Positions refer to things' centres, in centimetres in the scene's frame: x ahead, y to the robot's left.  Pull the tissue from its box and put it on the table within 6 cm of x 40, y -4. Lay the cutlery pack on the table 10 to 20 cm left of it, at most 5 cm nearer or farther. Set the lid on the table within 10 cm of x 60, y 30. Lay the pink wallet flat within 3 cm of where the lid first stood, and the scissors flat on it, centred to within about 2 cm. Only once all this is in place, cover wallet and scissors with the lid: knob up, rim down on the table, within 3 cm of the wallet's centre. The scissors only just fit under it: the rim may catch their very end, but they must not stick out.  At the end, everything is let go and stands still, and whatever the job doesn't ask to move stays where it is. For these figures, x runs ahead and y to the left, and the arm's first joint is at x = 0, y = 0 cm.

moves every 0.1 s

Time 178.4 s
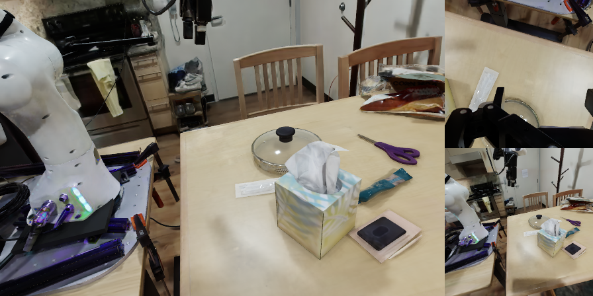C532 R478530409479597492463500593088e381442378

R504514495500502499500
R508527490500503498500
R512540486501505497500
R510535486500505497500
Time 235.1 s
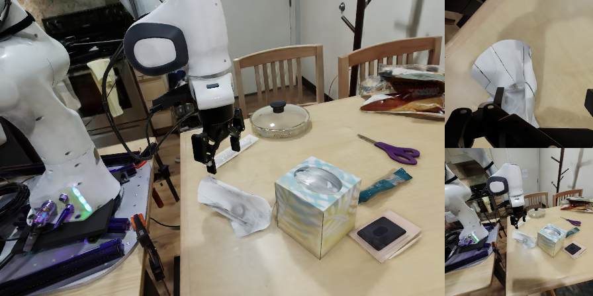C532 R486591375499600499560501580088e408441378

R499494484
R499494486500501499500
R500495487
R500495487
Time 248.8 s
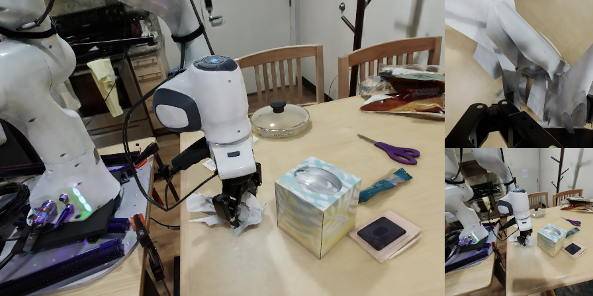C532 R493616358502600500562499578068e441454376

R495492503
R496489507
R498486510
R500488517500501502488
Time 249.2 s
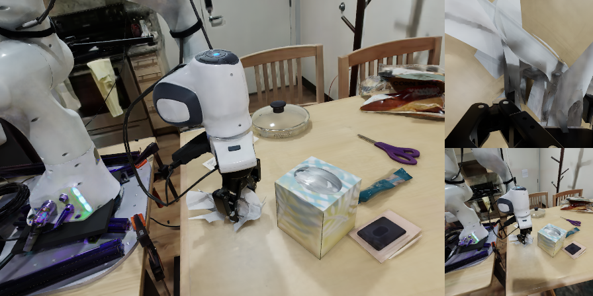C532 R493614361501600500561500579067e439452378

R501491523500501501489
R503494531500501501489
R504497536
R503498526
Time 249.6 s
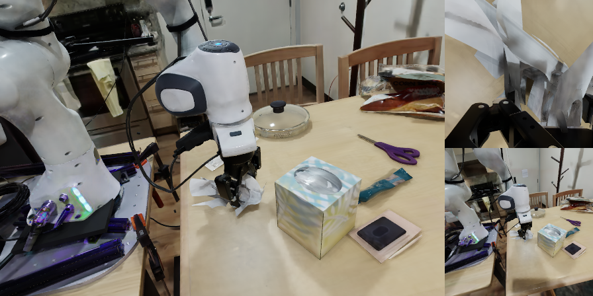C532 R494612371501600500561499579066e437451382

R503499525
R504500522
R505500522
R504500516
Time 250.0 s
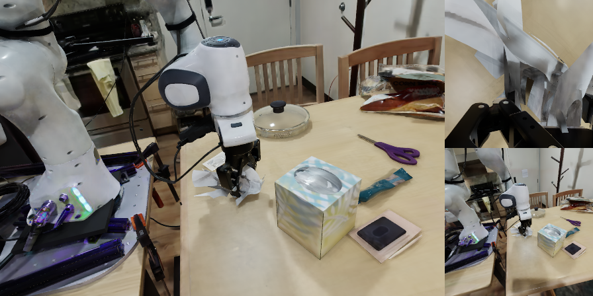C532 R495612378501600500561499579066e437451385

R505500514
R506501512
R507501511
R507502511
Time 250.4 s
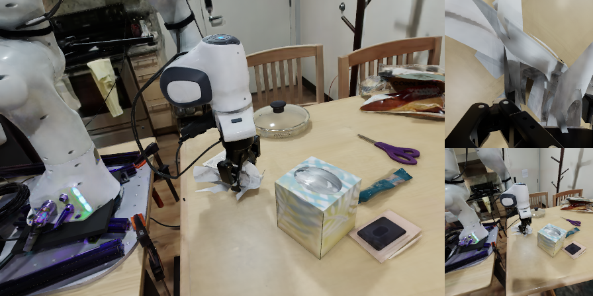C532 R495612382501600500561499579066e437451387

R506502510
R506503508
R505505507
R505508506
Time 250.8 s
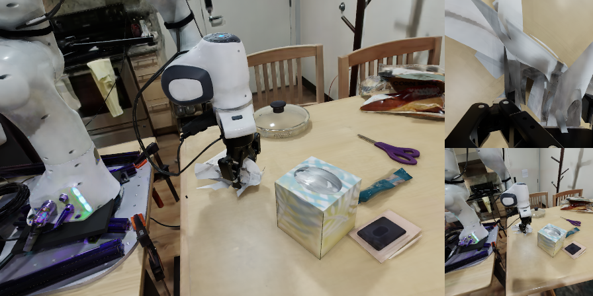C532 R496612385502600500561499579066e437451388

R505509504
R505509502
R506508501
R506507500
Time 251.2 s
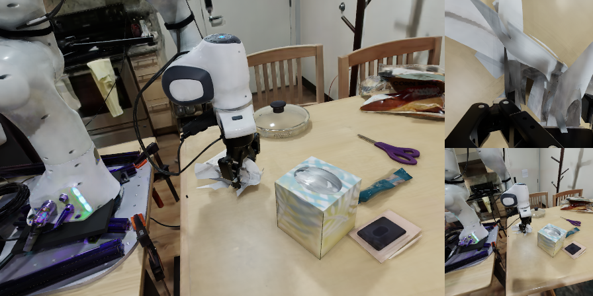C532 R496612386501600501561499579066e438452388

R506507500
R505506500
R503505499
R502502499
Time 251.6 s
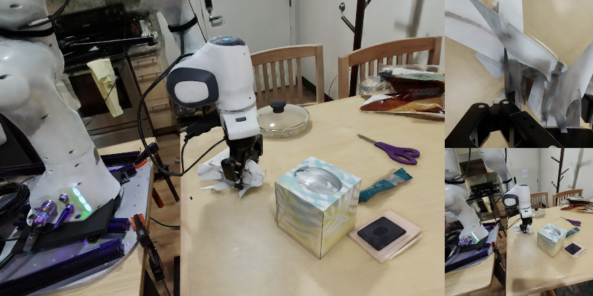C532 R497614386500600500562500578066e439453388

hold
hold
R499498498
R499498498
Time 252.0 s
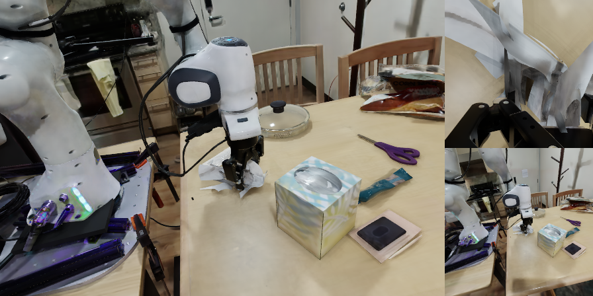C532 R497614386500600500562500578066e440453388

R499498499
R499498500
R499498501
R499498501
R499498501
R499498501
R499498501
R499498501
R498499500
hold
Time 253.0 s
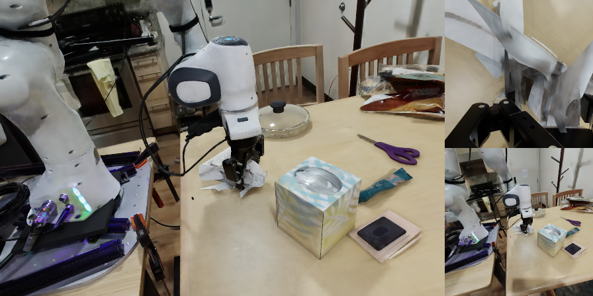C532 R498614386500600500562500578066e440453388

R498500500
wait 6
R501502501
R502504502
R503505503
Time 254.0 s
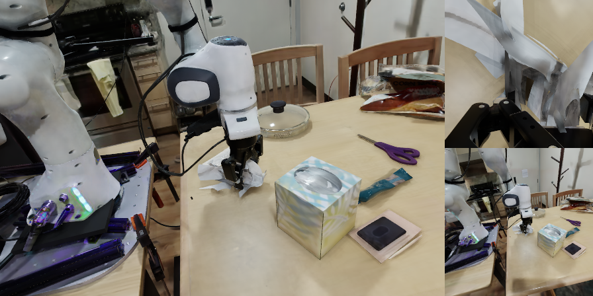C532 R497614386500600500562500578066e439453388

R504507503
R505508502
R506509502
R506509501499501500514
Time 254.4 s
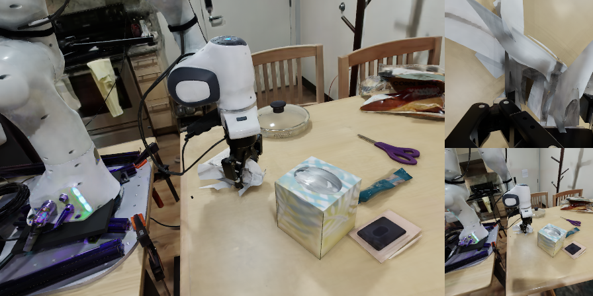C532 R497614387499600500561500579066e440453388

R506509500
R506508499
R507508499499501500494
R507508500499501500488
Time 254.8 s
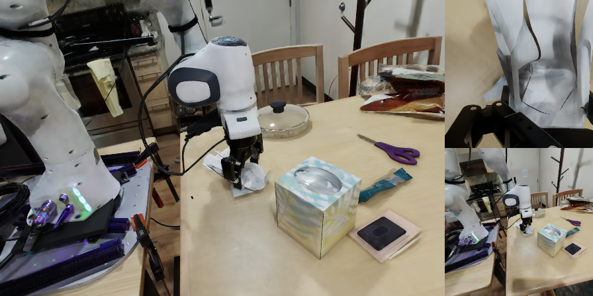C532 R497614387499600500561500579073e440453389

R506507500499501500491
R503507499
R501506499
R500505499
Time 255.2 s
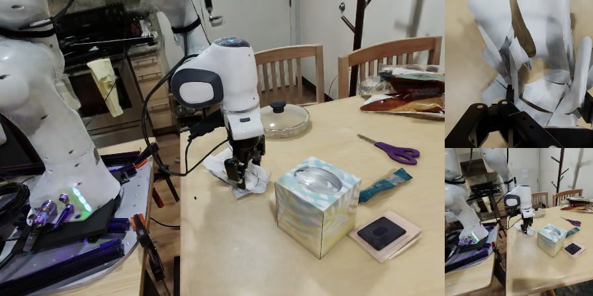C532 R498615387500600500562500579068e441454389

R500504499
R499504499
R499504499
R499504499
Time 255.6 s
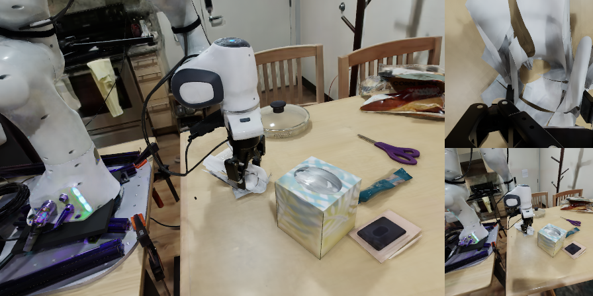C532 R498615387500600500562500579068e441454389

R499504499
R499504499
R499504499
R499504499
R499504499
R499504499
R499504499
R499504499
R499504499
R499504499500501500506
R499504499500501500506
R499504499
hold
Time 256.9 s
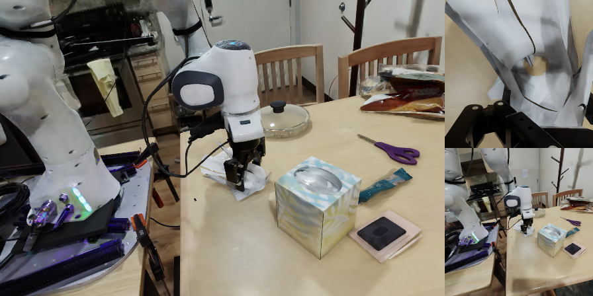C532 R498617387499600500562501579074e442455389

hold
R501497501
R501497501
R501497502
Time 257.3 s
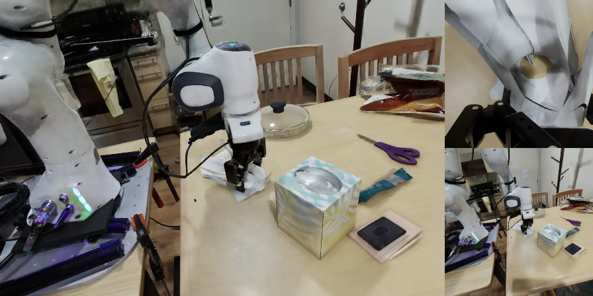C532 R498617387499600500563501578074e443455389

R501497502
R500497502
R500497501
R500497501
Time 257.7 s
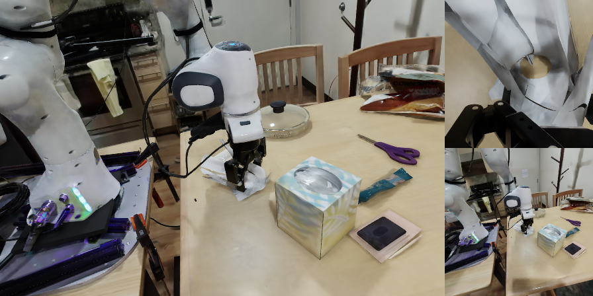C532 R498617387499600500563501578074e443455389

R499497501
R499497500
R499498500
R498499499
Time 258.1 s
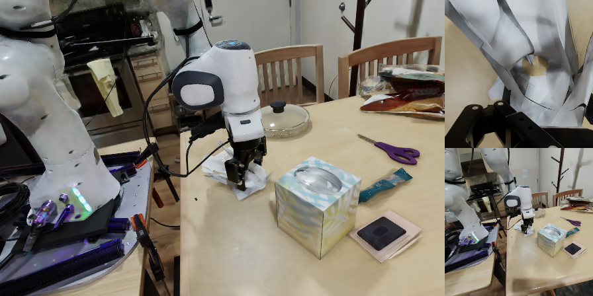C532 R499616387500600500563500578074e442455389

R498499499
R497499499
R497499499
R497500499500499500506
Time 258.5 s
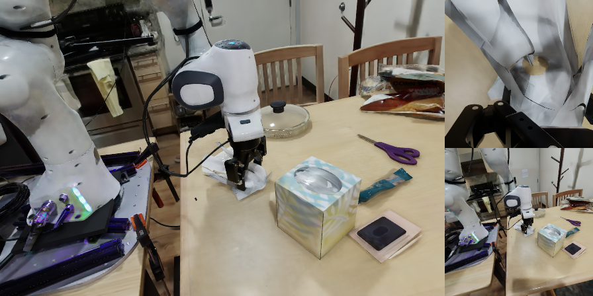C532 R499616387500600500563500578075e442455389

R498500499500499500506
hold
hold
hold
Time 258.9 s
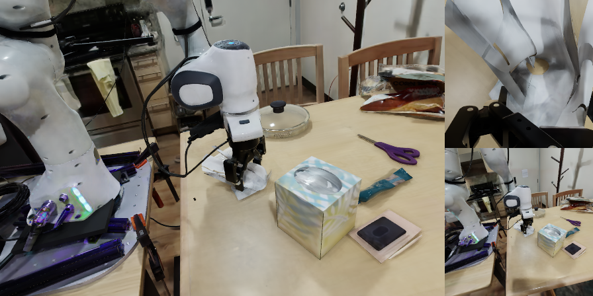C532 R498616387500600500562500579081e442455389

hold
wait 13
R500500500500501500508
R500500500500501500508
R500500500500500500506
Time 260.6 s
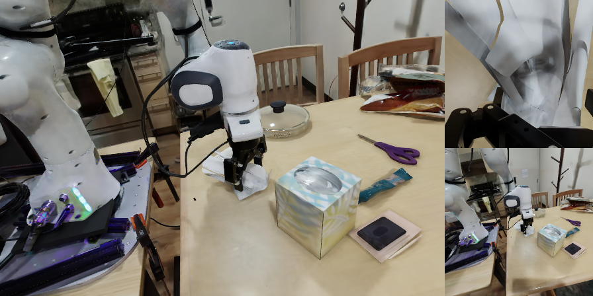C532 R498616387500600500562500578089e442455389

hold
hold
hold
hold
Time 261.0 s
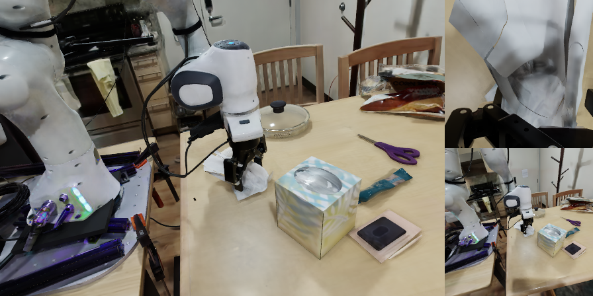C532 R498616387500600500562500578088e442455389

hold
hold
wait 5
R500487500
R501475499
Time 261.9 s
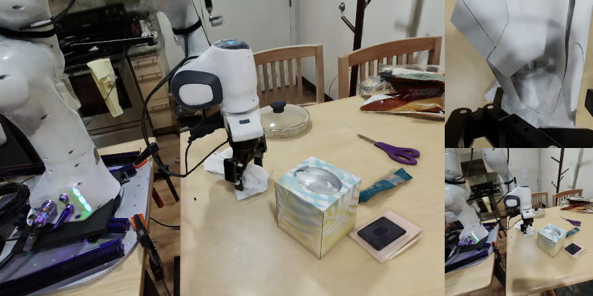C532 R499615387501600500562500579088e441454389

R501463499
R498456499
R496452500
R494452501499502503500
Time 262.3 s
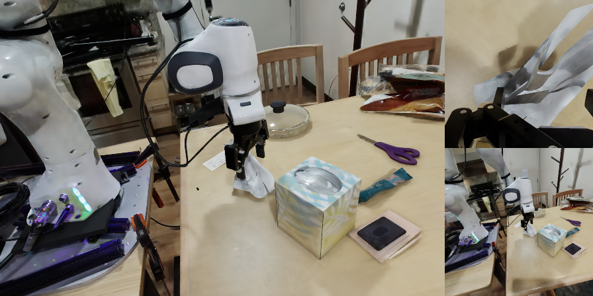C532 R501605386502600500561499579088e432449387

R493453501499502503500
R493453500499502503500
R493467500499502502500
R492479499
